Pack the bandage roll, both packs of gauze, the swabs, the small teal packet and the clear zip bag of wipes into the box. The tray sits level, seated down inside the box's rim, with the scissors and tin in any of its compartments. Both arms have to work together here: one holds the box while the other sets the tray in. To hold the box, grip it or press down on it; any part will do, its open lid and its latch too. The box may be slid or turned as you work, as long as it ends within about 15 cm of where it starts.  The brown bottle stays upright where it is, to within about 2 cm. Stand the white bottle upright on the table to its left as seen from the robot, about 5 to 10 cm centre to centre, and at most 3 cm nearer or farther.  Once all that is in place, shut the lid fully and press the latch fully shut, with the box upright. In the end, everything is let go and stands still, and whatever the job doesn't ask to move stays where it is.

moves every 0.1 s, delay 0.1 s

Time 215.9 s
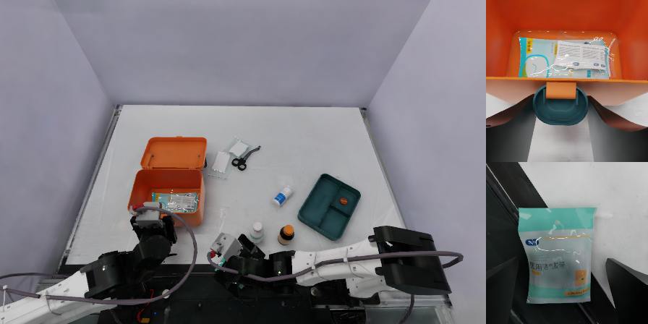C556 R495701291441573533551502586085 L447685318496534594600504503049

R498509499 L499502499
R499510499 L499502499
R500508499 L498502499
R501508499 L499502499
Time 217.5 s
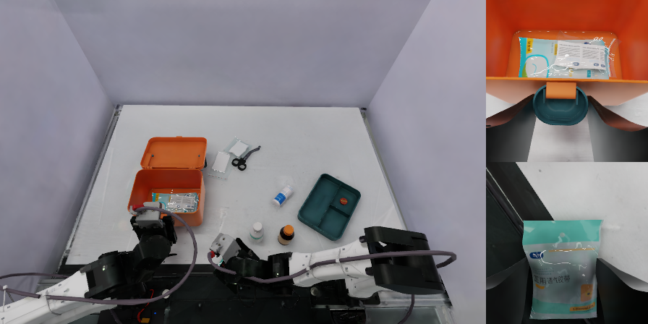C556 R492702291437569534551505586063 L447685318496534594600504503049

R509509498499500495486 L499502499
R509509498499500495490 L499502499
R509509498499500495490 L499502499
R509509498499500495490 L498502499
R509509498499500495490 L498502499
R509509498499500495490 L499502499
R509509498499500495490 L499502499499501503490
R509509498499500495490 L499502499499501503490
R509509498499500495490 L499502499
R509492498499500495490 L498502499
R509476498499499496490 L499502499
R508452500500497497490 L499502499
R502430502501494501490 L499502499
R483417515501491508490 L499502499
R479432514501492510490 L499502499
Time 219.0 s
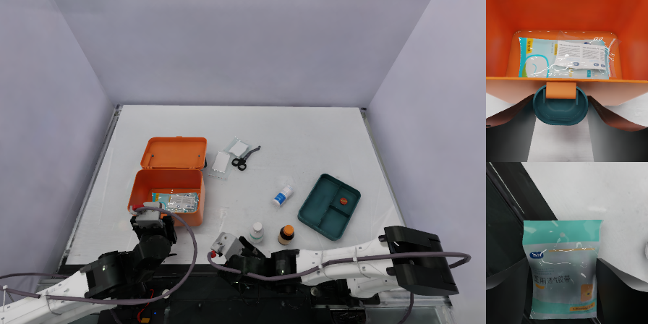C556 R496694291441574533549501587063 L447685318496534594600504503049

R478442525501491509490 L499502499
R478453527501489508490 L499502499
R471447535501488510490 L499502499
R463442539502487513490 L498502499
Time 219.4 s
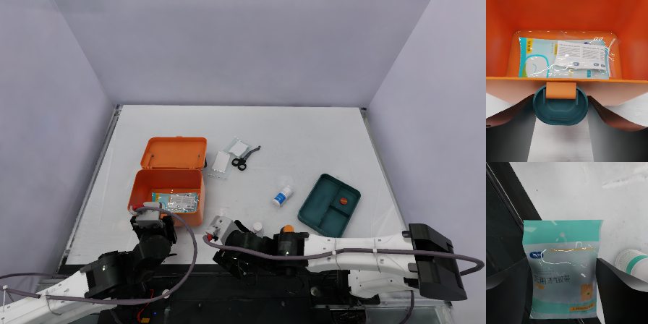C556 R492682299436571529544502590063 L447685318496534594600504503049

R461444537502486513490 L499502499
R462445536503485513490 L499502499
R463445537503485514490 L499502499
R461447535503485514490 L499502499
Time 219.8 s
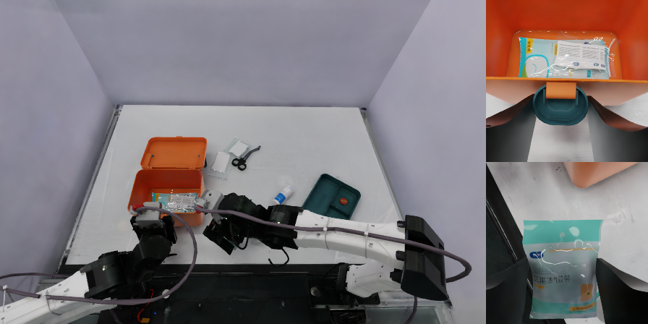C556 R484672311431568525537504593063 L447685318496534594600504503049

R460450533504485514490 L499502499
R459453531504485514490 L499502499
R468459522504487513490 L498502499
R465462521504488513490 L498502499
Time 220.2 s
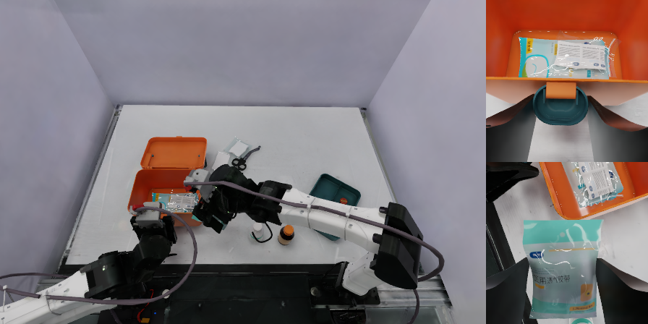C556 R475666321425564518527506596063 L447685318496534594600504503049

R461464521504488514490 L499502499
R453464526505487516490 L499502499
R450468528505487516490 L499502499
R449468528506487517490 L499502499
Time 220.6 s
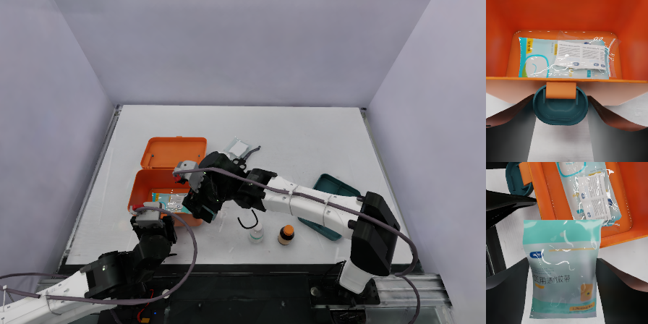C556 R466667327422562510519507598063 L447685318496534594600504503049

R446466527506487518490 L499502499
R445464526507487519490 L499502499
R446464526507487520490 L498502499
R448470525506488518490 L499502499
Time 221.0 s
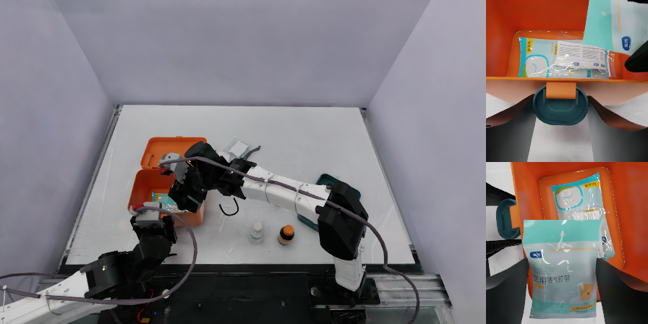C556 R452669334417556502508507599063 L447685318496534594600504503049

R452478523506489515490 L499502499
R454481521506490513490 L499502499
R459484518506491512490 L499502499
R466492513505492508490 L498502499
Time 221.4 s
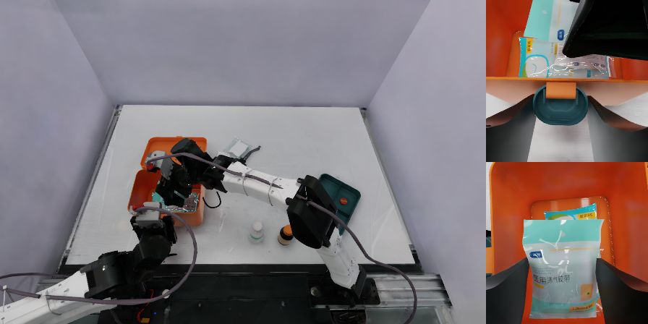C556 R441674339416554497501507600063 L447685318496534594600504503049

R473500507504494504490 L499502499
R476505503504495501490 L499502499
R478509501504496500490 L499502499
R478511501504497499490 L498502499
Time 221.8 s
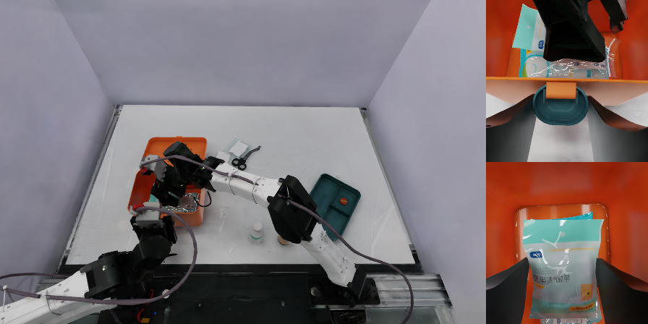C556 R435685342418557495499507600063 L447685318496534594600504503049

R480505500504497500490 L498502499
R482498502504498502490 L499502499
R485492504504498504490 L499502499
R487495503504498504490 L499502499
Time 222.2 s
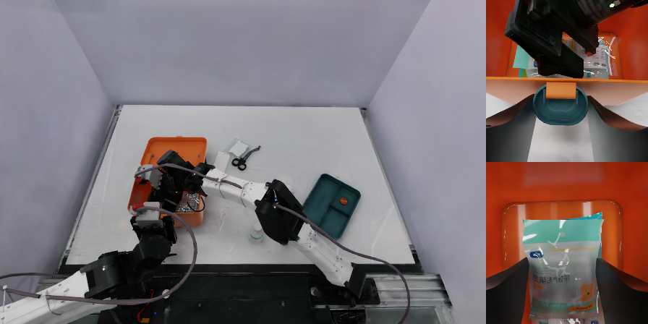C556 R432695341421562494497506600063 L447685318496534594600504503049

R488502503503498503490 L499502499
R489501502503499503490 L499502499
R490500502502499503490 L498502499
R493498501502499502514 L499502499
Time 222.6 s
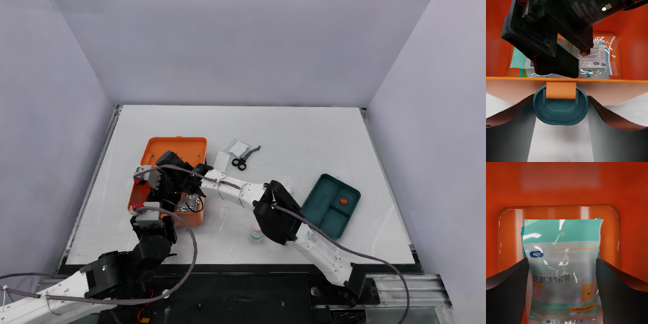C556 R430696342421561495497505600063 L447685318496534594600504503049

R494497500501499502513 L499502499
R494496500501499502512 L498502499
R492487500502498504500 L498502499
R492483500502498505500 L499502499
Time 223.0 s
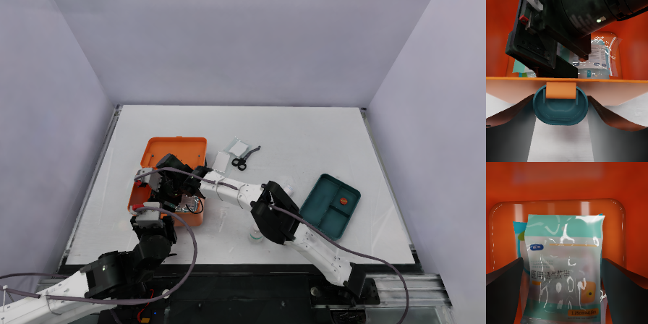C556 R431700342422563495497505600075 L447685318496534594600504503049

R492483500502498505500 L499502499
R496463501502499507500 L499502499
R500442501502499509500 L499502499
R507420501502499514500 L499502499
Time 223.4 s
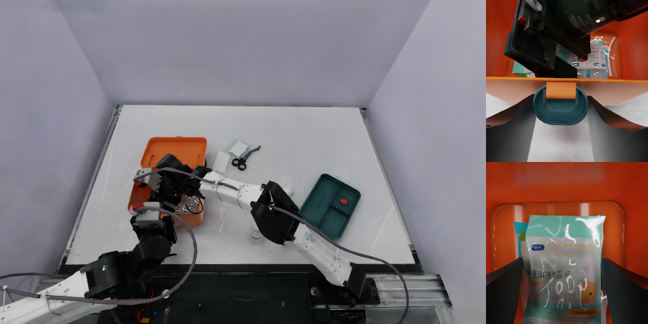C556 R430699342422562495497505600075 L447685318496534594600504503049

R507422501502499514500 L499502499
R512410500501499517500 L499502499
R514407504502500519511 L498502499
R521411505500501517511 L499502499
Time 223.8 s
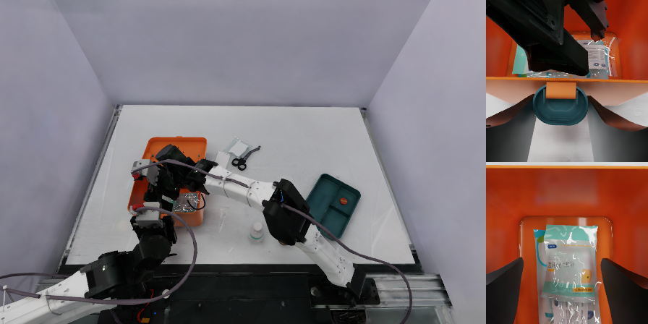C556 R432678339416553494493502600078 L447685318496534594600504503049

R518432507499502513508 L499502499
R517433511499505510500 L499502499
R519439514499507505500 L498502499
R527454522499510501500 L499502499
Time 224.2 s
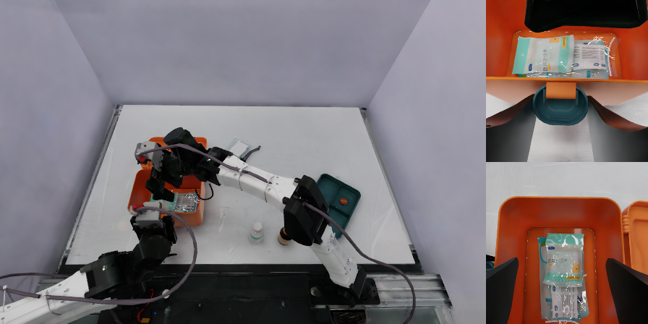C556 R436663341411546495495500600086 L447685318496534594600504503049

R535460532500512500500 L499502499
R543475539500513498500 L499502499
R547483542500514497500 L499502499
R546486541501513497500 L498502499
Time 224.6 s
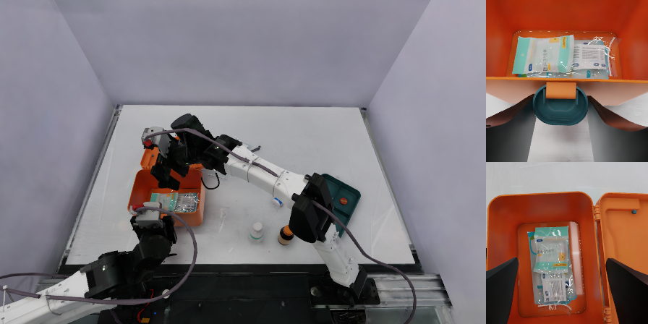C556 R442656349412547502503500600086 L447685318496534594600504503049

R545487537502512497500 L499502499
R544490535502511497500 L499502499
R545494534502510496500 L499502499
R545496535503510496500 L499502499
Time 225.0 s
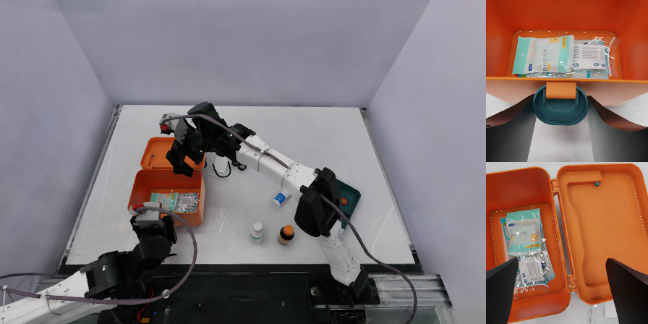C556 R452656361414550512513500599086 L447685318496534594600504503049

R545500535503511496500 L499502499
R545503534503511496500 L499502499
R543504533503511497500 L499502499
R541505533504510497500 L499502499
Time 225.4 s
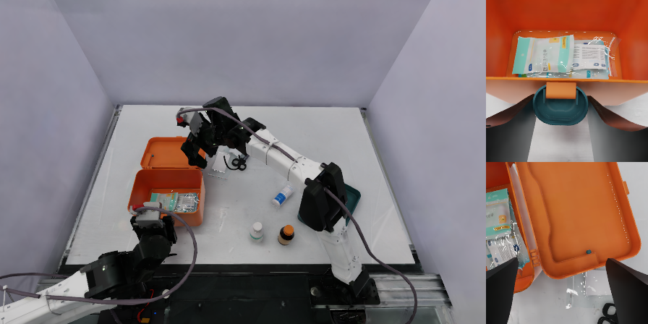C556 R462661371419555519522499598086 L447685318496534594600504503049

R539506533505511498500 L498502499
R536506534507510498500 L499502499
R535509534507511499500 L499502499
R534509534507510499500 L499502499
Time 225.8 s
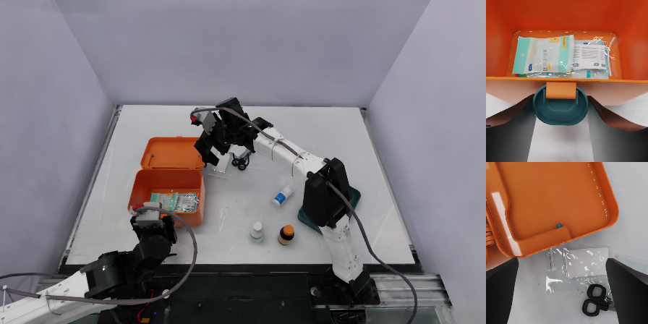C556 R472669380424560526530497595086 L447685318496534594600504503049

R534511535507511499500 L499502499
R534512536507511499500 L499502499
R534516536507511498500 L498502499
R534521535506511497500 L498502499
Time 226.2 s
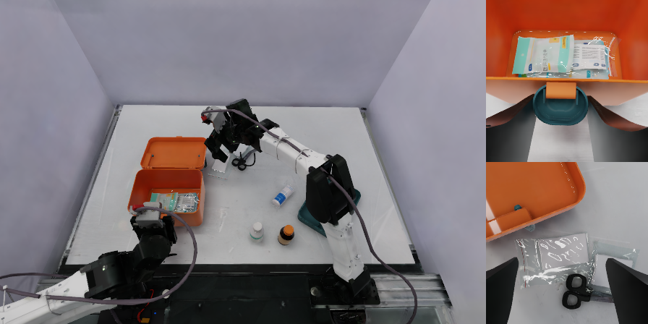C556 R480675388428560534538493592086 L447685318496534594600504503049

R533526534505511497500 L499502499
R531530532503510497500 L499502499
R529531528502509497500 L499502499
R526527524502508497500 L499502499
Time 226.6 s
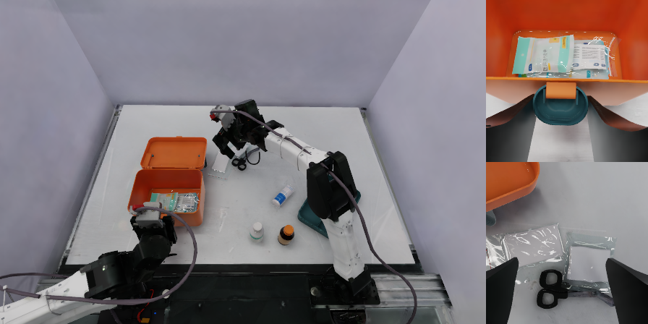C556 R487682397433561543546488588086 L447685318496534594600504503049

R523521520502507497500 L499502499
R519516517502506498500 L499502499
R517514515502505498500 L498502499
R517513514502505499500 L498502499
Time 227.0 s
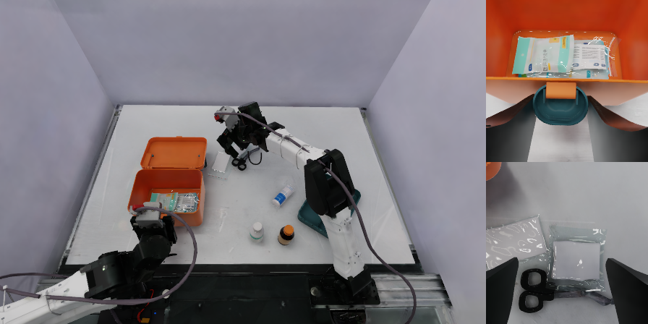C556 R490686401436562546549486586086 L447685318496534594600504503049

R517512513502505499500 L499502499
R517511513502505499500 L499502499
R517513512501505499500 L498502499
R517515511500505499500 L499502499
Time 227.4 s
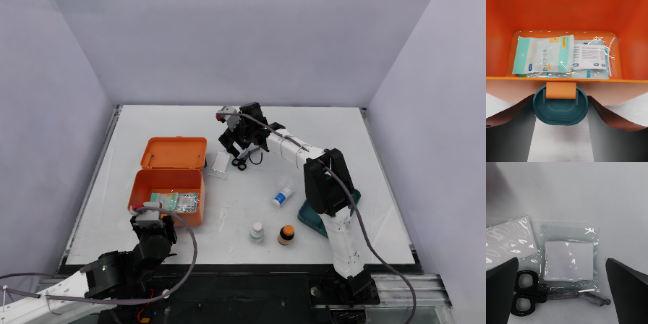C556 R492687403437562548550485585086 L447685318496534594600504503049

R516514509500504499500 L499502499
R514511508500504499500 L499502499
R513508507500503499500 L498502499
R512507506500503499500 L498501499
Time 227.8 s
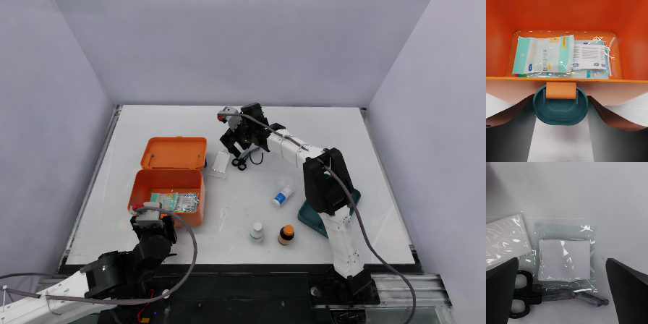C556 R493689404438562548551485585086 L447685318496534594600504503049

R511507506500503499500 L498502499
R511506506501503500500 L499502499
R510506505501503500500 L499502499
R508505503 L499502499
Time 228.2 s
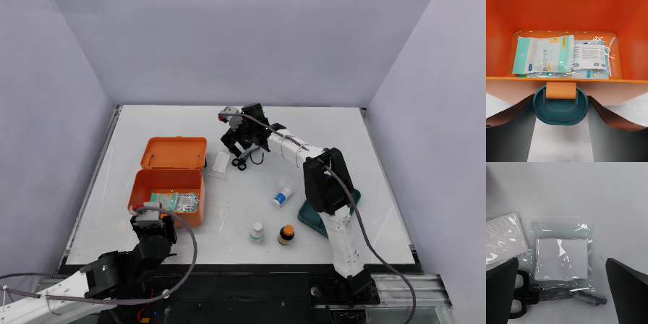C556 R495690405439562549552484584086 L447685318496534594600504503049

R503501501 L499502499
R499498501 L498502499
R498497500 L498502499
R498498499 L499502499
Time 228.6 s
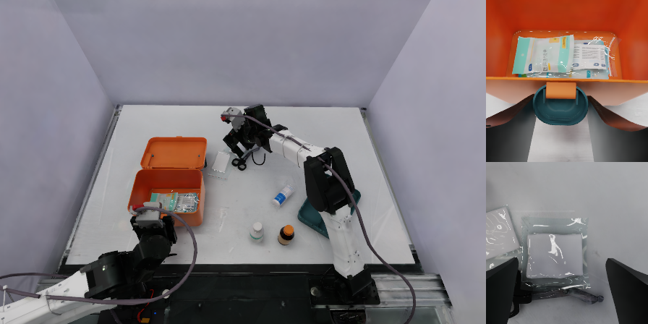C556 R496691406440562551553484583086 L447685318496534594600504503049

R498499498 L499502499
R498499498 L499502499
R499499498 L499502499
R499499498 L499502499
R499499498 L499502499
R499498499 L499502499
R498497499 L499502499
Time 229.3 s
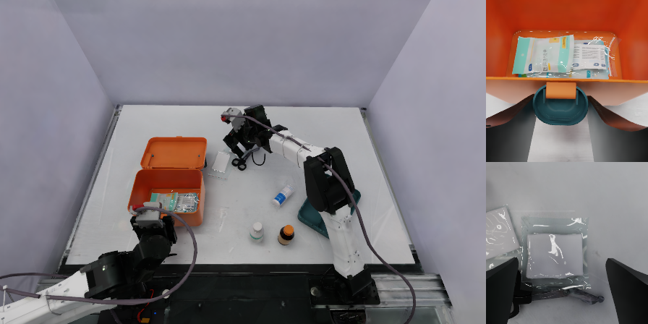C556 R496692406440562550553484583086 L447685318496534594600504503049

R499497500 L499502499
R499497500 L499502499
R500497500 L498502499
R499497500 L499502499
R499497500 L499502499
R500497500 L499502499
R498507500 L499502499
R495514499 L498502499
R495517499 L498502499
R496521499 L499502499
R495524499 L499502499
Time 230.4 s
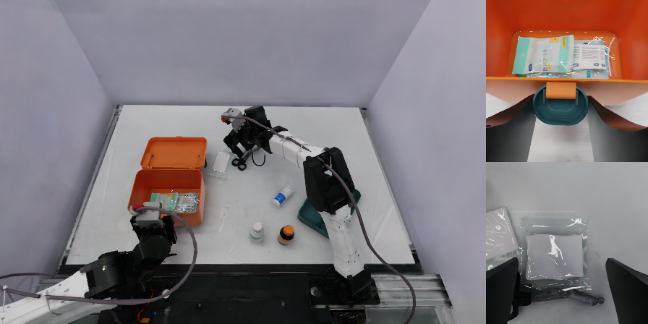C556 R496692406440561551553483583086 L447685318496534594600504503049

R496522499 L499502499
R496525498 L499502499
R497526498 L498502499
R498526498 L498502499
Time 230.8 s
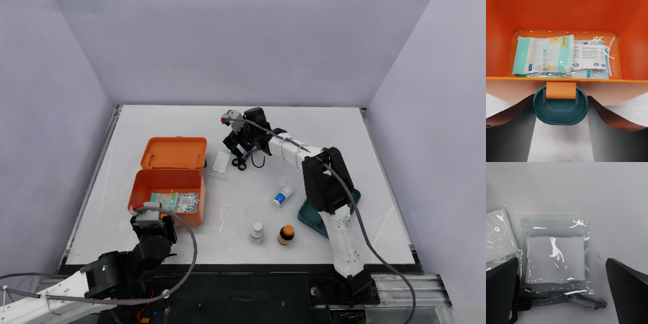C556 R496694406439561551553483583086 L447685318496534594600504503049

R498527498 L499502499
R498527497 L499502499
R498527497 L499502499
R498525498 L499502499
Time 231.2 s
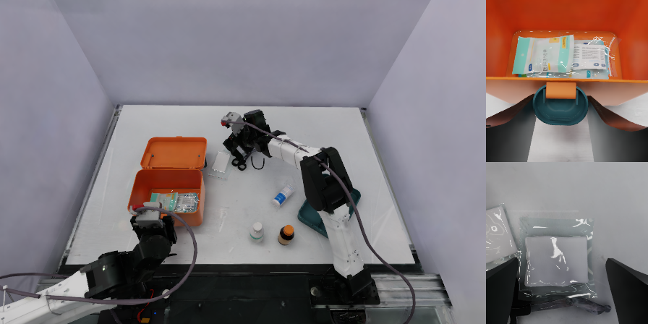C556 R496697406439560552553483583086 L447685318496534594600504503049

R498523497497501499500 L499502499
R499523496496501498500 L499502499
R499523495496501498500 L498502499
R499523495496501498500 L498502499
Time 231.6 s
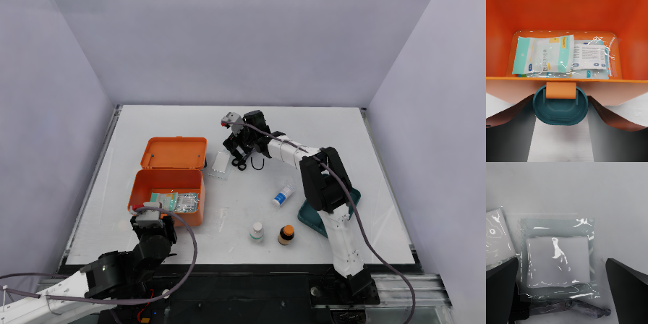C556 R495697406439559552553482583086 L447685318496534594600504503049

R500523495496501498500 L499502499
R500522495496501498500 L499502499
R502521494495500498500 L499502499
R503518493495500498500 L498502499
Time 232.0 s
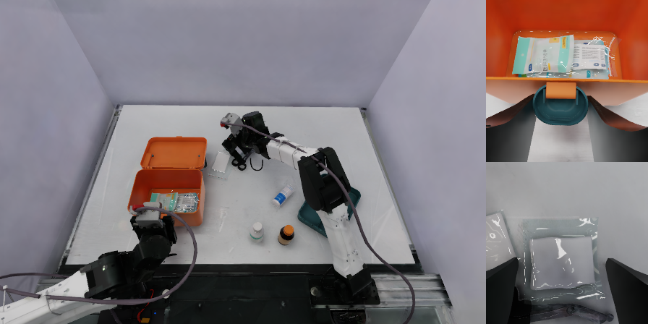C556 R494699407439559553554482582086 L447685318496534594600504503049

R503512493496500498500 L498502499
R503512493496500498500 L498502499
R503511494496500498500 L499502499
R506509497496500498500 L499502499
R508505500496500498500 L499502499
R509507501491500501500 L498502499
R509509502486499505500 L498501499
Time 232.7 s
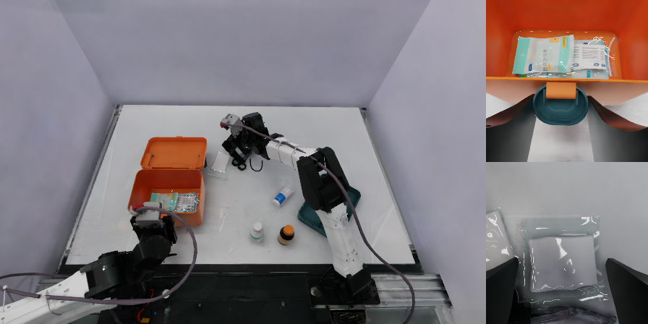C556 R494699407439559553554482582086 L447685318496534594600504503049

R507511501483499508500 L499502499
R508511500482499509500 L499502499
R508509498487500506500 L499502499
R508507497491500503500 L498502499
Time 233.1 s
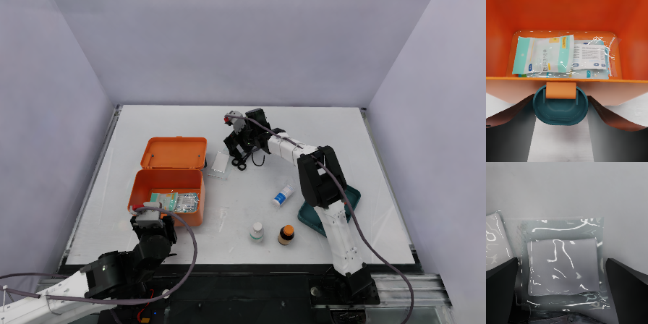C556 R494701409434560544554497584086 L447685318496534594600504503049

R507505497495500501500 L498502499
R508505497496500499500 L499502499
R508505497496500499500 L499502499
R508505497496499499500 L498502499
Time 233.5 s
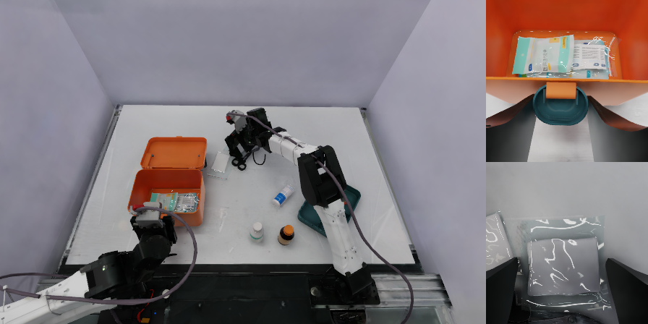C556 R495701409433560543554501584086 L447685318496534594600504503049

R507504498497500499460 L499501499
R507504498497500499460 L499502499
R506504499498500498460 L498502499
R505504499498500498460 L499502499
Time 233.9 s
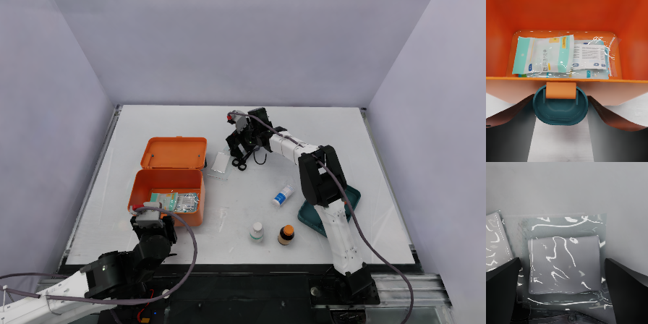C556 R495701408432561541553503585082 L447685318496534594600504503049

R505504500499501499460 L499502499
R504503500 L499502499
R504503500 L498502499
R504503500 L498502499
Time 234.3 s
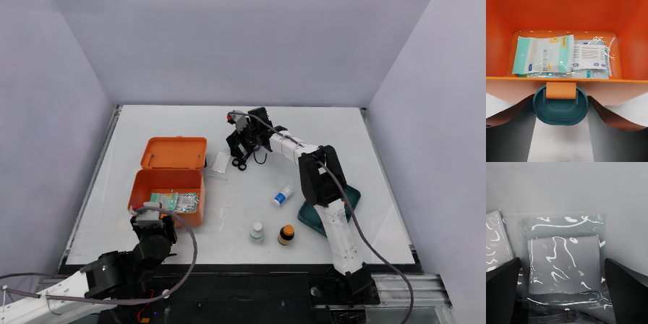C556 R495701408432561540553503585081 L447685318496534594600504503049

R504503500 L498502499
R504503500 L499502499
R504503500 L499502499
R504503500 L499502499
R504503500 L499502499
R503487499 L498502499
R502471497500501500490 L498502499
R495449490501498502490 L499502499
R487428483503496505490 L499502499
R486430486505496506490 L498502499
R475410486510494511490 L499502499
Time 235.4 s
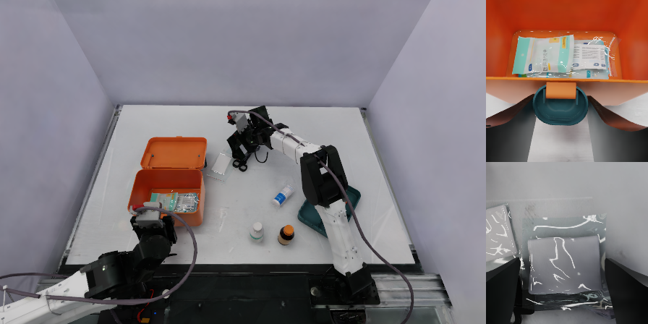C556 R497701404435567535553507585081 L447685318496534594600504503049

R474413497514495513490 L499502499
R472418502516495513490 L498502499
R473427505516496512490 L498502499
R468415498516494514490 L498502499
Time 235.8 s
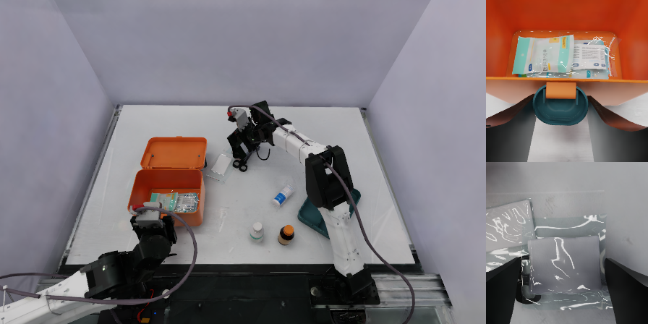C556 R497694400434568532551510585081 L447685318496534594600504503049

R470419499516495514490 L499502499
R470418501517495514490 L499502499
R473422506518496514490 L499502499
R476430508517497513490 L499502499
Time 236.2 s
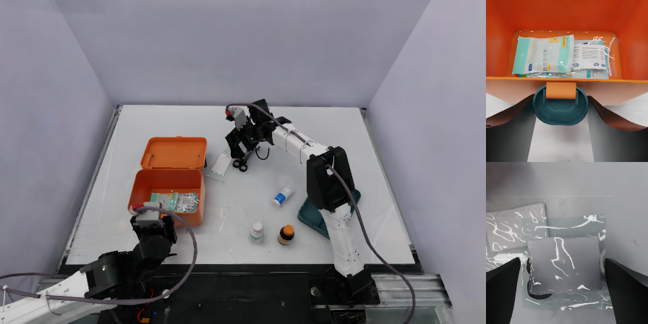C556 R495690398432567531550511586081 L447685318496534594600504503049

R470415499517495515490 L498502499
R471416499517495514490 L498502499
R472419500517495514490 L499502499
R478431504515496512490 L499502499
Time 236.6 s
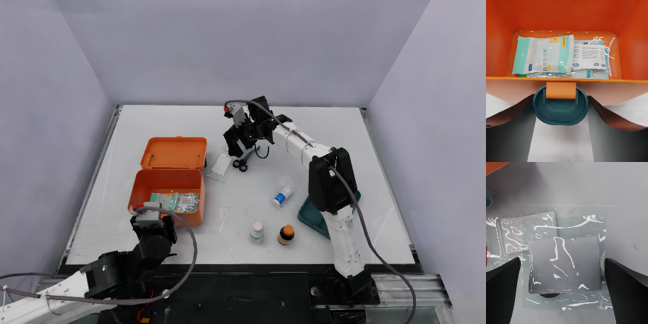C556 R493683396429564531548510587081 L447685318496534594600504503049

R476423499515495513490 L499502499
R478429501514496512490 L498502499
R478429502515496512490 L498502499
R471414494516494514490 L499502499
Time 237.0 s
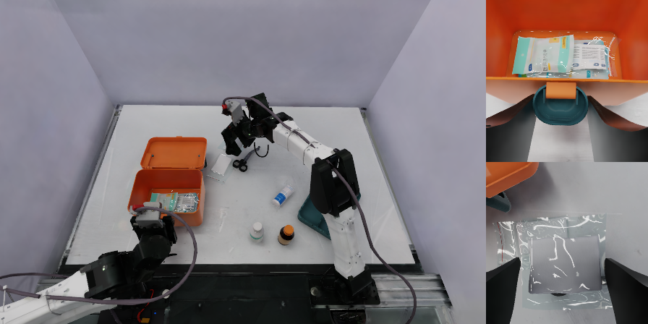C556 R491678394427562530545511588081 L447685318496534594600504503049

R474419495516495513490 L499502499
R476423498516496513490 L499502499
R480430502516497512490 L498502499
R476421494516495513490 L498502499
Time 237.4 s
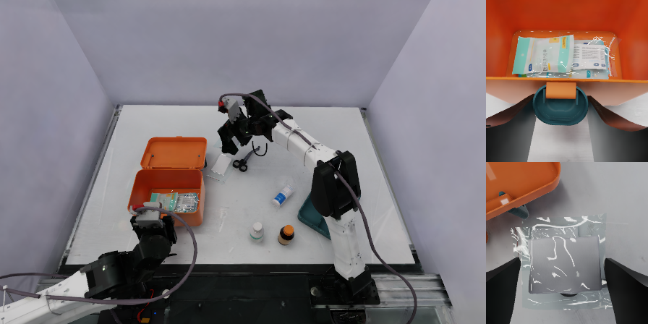C556 R488672391425559528542511590081 L447685318496534594600504503049

R477425496515495512490 L499502499
R478426497515496512490 L499502499
R480431500515496512490 L499501499
R476433491515495512490 L498502499
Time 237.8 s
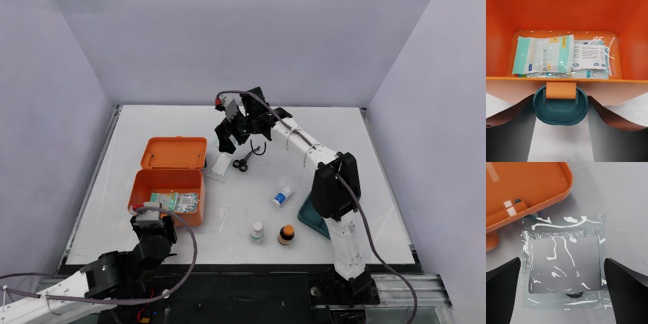C556 R485668389423558527540511591081 L447685318496534594600504503049

R469431482514493512490 L498502499
R470432483514493512490 L499502499
R466429477514492512490 L499502499
R474434487514495512490 L498501499
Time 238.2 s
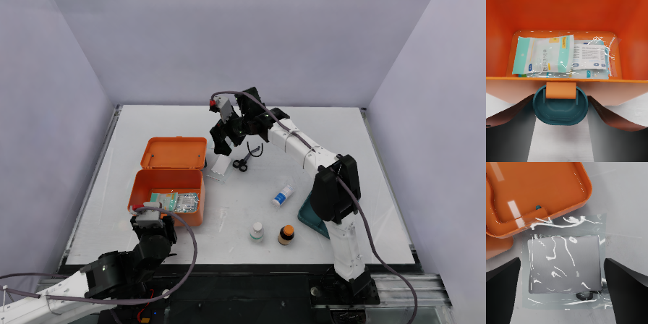C556 R481665383422557524536511593081 L447685318496534594600504503049

R480437492514496512490 L498502499
R475440487513495511490 L499502499
R468442478513493510490 L499502499
R460443469513491510490 L498502499
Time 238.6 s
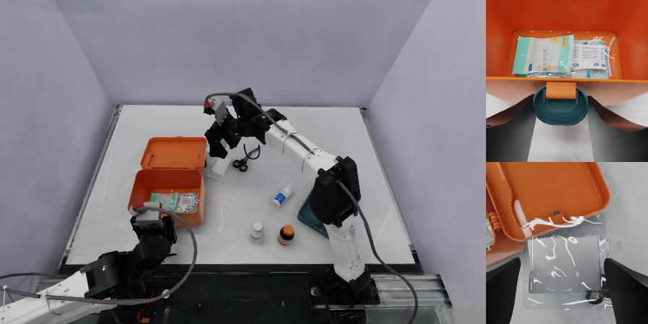C556 R477663379421557521532511594081 L447685318496534594600504503049

R465443476513493511490 L498502499
R467443477513493511490 L499502499
R469445478513494510490 L499502499
R467447475512494510490 L498502499
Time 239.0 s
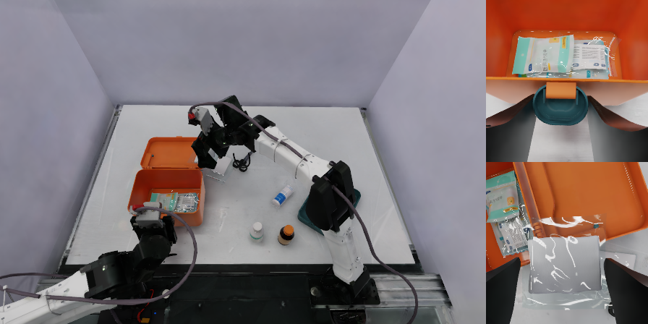C556 R469662368419558513524511596081 L447685318496534594600504503049

R462447470512493510490 L498502499
R458447466512492510490 L499502499
R458446468512492511490 L499501499
R460452471512493511490 L499502499
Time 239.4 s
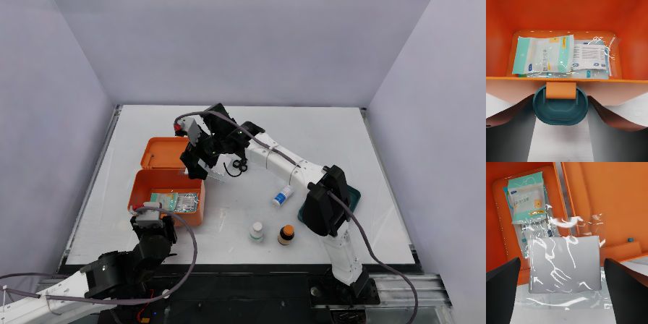C556 R461662357420559506515511598081 L447685318496534594600504503049

R461460472511493510490 L499502499
R461468473509493509490 L498502499
R466481480509492510490 L498502499
R470496489509491510490 L499502499
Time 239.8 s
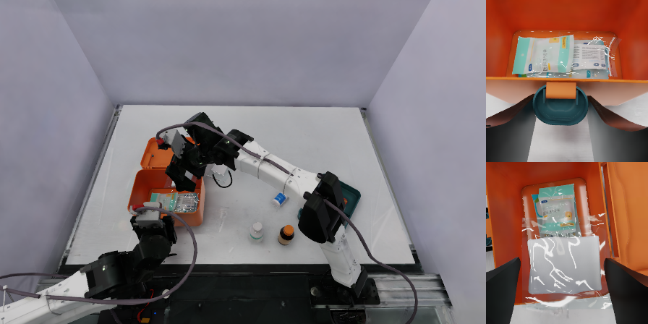C556 R453660345420559499506510599081 L447685318496534594600504503049

R476509496508492510490 L499502499
R479519500508492506490 L499502499
R480521504508493504490 L498502499
R480520506509493502490 L498502499
